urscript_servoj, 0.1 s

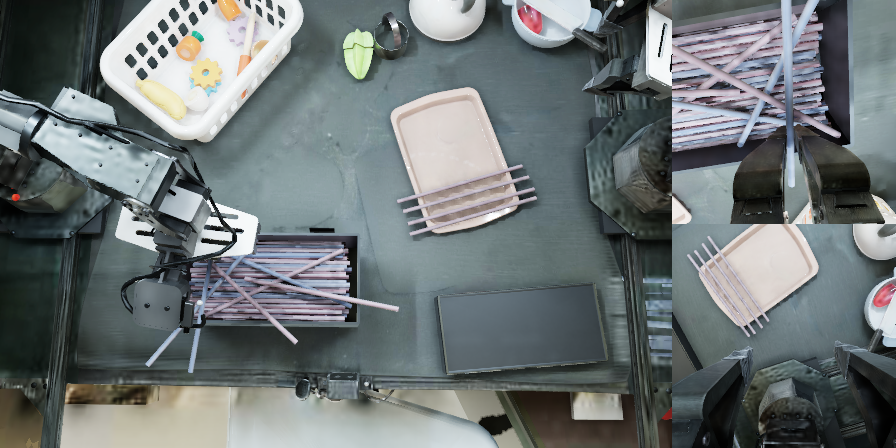R joints -20 -44 29 2 84 -3, 54 -279 278, 10 34 -94, 96 -27 0, 62. L joints -21 -5 17 -8 75 76, -141 168 165, -13 2 -99, 12 99 0, 2. Camera -250 -8 838, 21 3 -98, 1 -100 -3
servoj([-0.3467, -0.7708, 0.5003, 0.0312, 1.4657, -0.0451]) # right
rq_move(0) # right
servoj([-0.3740, -0.0830, 0.3038, -0.1325, 1.3155, 1.3298]) # left
rq_move(246) # left

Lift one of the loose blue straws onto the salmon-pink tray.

servoj([-0.3673, -0.0920, 0.2667, -0.1404, 1.3578, 1.3322]) # left
rq_move(255) # left
